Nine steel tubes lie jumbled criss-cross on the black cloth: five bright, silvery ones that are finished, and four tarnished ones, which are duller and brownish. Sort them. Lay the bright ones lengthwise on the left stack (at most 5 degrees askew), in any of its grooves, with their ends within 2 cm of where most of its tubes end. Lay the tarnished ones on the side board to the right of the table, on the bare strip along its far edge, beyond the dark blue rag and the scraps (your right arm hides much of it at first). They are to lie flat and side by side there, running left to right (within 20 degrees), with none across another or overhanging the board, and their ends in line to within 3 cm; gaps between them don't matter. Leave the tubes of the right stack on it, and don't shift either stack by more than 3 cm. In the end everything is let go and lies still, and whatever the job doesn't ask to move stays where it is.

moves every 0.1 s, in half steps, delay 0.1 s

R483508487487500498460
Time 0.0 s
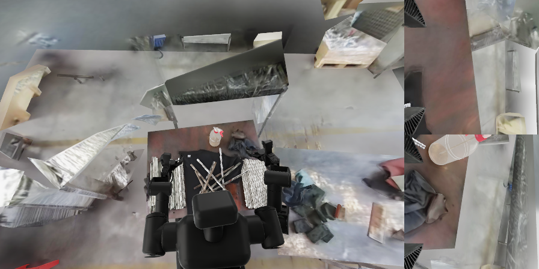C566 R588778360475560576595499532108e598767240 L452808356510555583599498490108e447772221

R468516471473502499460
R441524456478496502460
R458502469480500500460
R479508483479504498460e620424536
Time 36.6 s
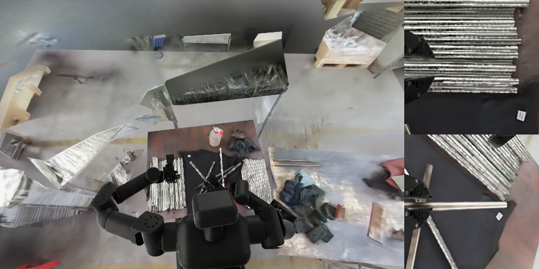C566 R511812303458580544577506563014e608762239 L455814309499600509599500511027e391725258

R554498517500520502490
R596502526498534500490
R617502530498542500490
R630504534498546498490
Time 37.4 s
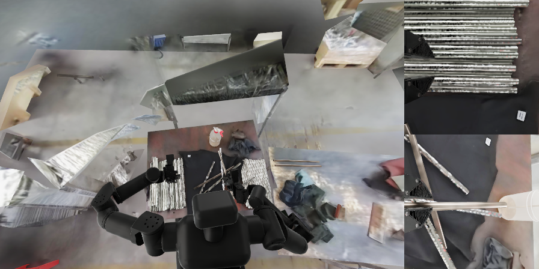C566 R548811314482579558598509519014e618752222 L455814309499600509599500511027e391725258

R630502536500546500490
R630502534500546500490
R628502534500546500490e477510474
R628504536500546500490e471520483
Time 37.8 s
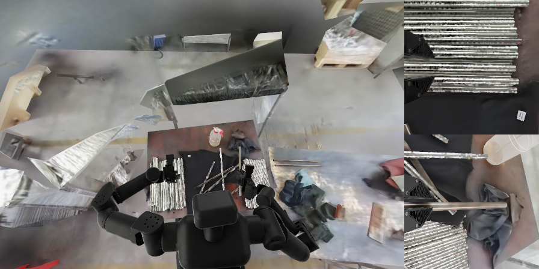C566 R572811321500579561599509487014e618750215 L455814309499600509599500511027e391725258

R628506534500546500490
R629504538500546500490
R627502540502546500490
R627500542502546500490
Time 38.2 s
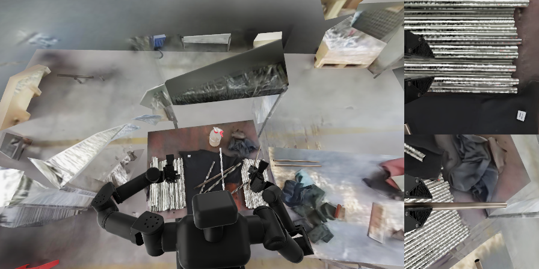C566 R597813328520580557590509456014e613754214 L455814309499600509599500511027e391725258

R625502541502546500490
R625500543502546500490e472534550
R623502541502546502490e472534560
R623500541502546502490
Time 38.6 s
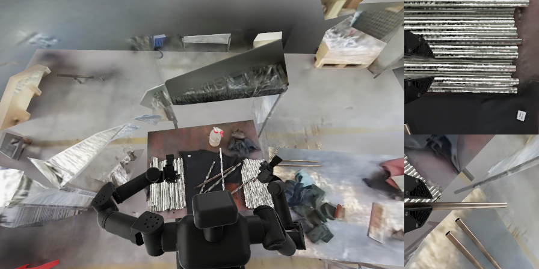C566 R622814335537580547571508430014e609759222 L455814309499600509599500511027e391725258

R625500541502546502490
R623500543502546502490
R623500543502546500490
R621498543502546500490e488500604
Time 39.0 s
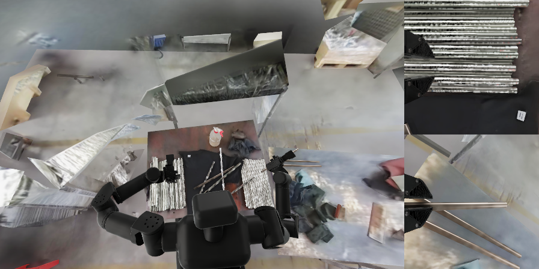C566 R647816341550580533545509411014e607762238 L455814309499600509599500511027e391725258

R623496543502544500490e490490614
R619504544504546501490
R617512542504546501490
R583534534502540500490
